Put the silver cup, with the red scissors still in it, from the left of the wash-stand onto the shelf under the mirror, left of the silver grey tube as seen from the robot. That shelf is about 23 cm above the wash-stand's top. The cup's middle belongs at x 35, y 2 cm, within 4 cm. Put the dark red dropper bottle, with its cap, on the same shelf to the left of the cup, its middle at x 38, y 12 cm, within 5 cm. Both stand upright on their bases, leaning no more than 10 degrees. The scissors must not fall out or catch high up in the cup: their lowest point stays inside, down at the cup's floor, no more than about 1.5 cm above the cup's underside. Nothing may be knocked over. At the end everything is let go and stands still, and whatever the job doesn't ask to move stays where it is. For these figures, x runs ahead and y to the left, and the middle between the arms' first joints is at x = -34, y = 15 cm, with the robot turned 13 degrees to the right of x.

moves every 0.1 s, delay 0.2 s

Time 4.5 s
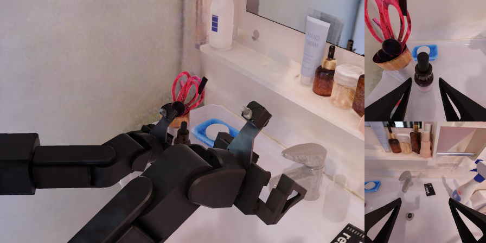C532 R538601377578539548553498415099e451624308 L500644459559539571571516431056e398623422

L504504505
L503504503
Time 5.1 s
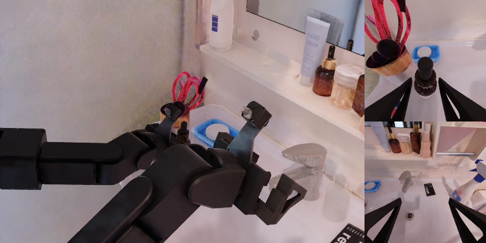C532 R538601377578539548553498415099e451624308 L502645462559539571571518432053e400622425

hold
hold
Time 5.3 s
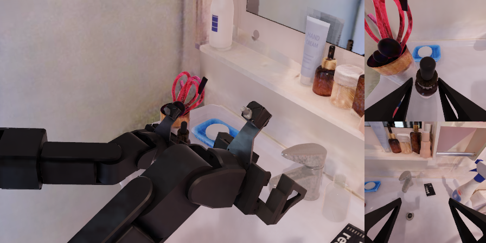C532 R538601377578539548553498415099e451624308 L502645462558539571572517432051e400622426

L499501501500500500460
L499501500500500500460
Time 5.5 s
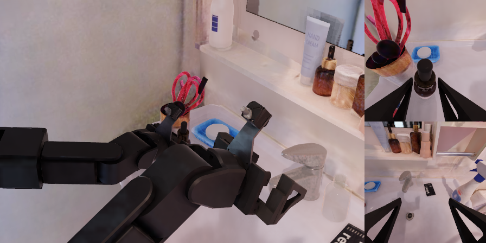C532 R538601377578539548553498415099e451624308 L502645462559539571571517432051e400622426

L498501501500500500461
L499501500500500500460
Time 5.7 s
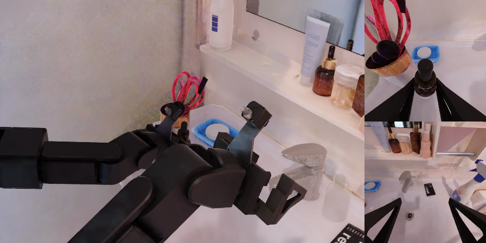C532 R538601377578539548553498415099e451624308 L502645462559539571571517432040e400622426

L499501501500500500460
L499501500
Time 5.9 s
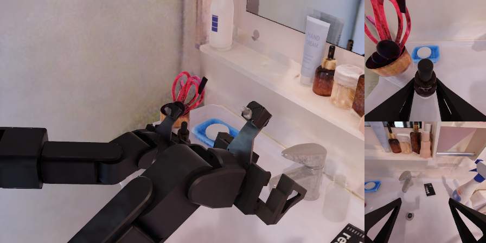C532 R538601377578539548553498415099e451624308 L502645462559539571571517432041e400622426

hold
hold
